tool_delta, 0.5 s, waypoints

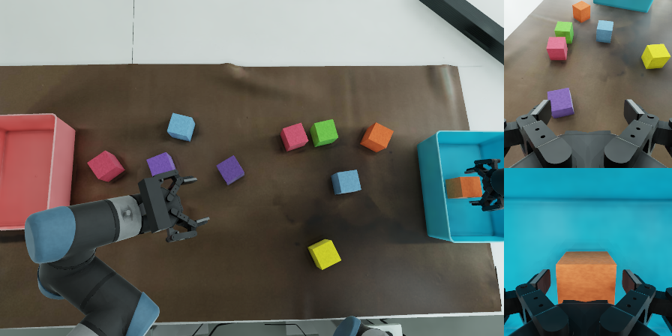R 697 811 96, 1 100 0, 1 0 -100, 85. L -100 625 43, 66 71 23, 33 0 -94, 85. Camera 872, 3 98 18, 100 -3 0

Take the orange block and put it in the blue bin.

R500500455500500500501 L500500500500500500501
